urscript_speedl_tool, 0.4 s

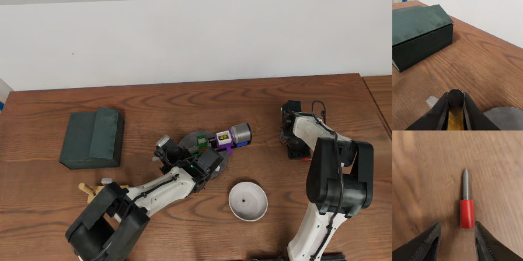R 383 778 335, 52 85 -2, -11 4 -99, 36. L -112 699 309, -60 39 69, 73 -9 68, 15. Camera 819, -1 88 48, 100 1 0

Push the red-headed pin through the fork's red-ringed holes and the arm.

speedl(in_tool([-0.002, -0.001, 0.028, -0.01, 0.00, 0.00]), a=5) # right
rq_move(155) # right
speedl(in_tool([0.000, -0.002, 0.000, 0.00, 0.00, 0.00]), a=5) # left
rq_move(255) # left
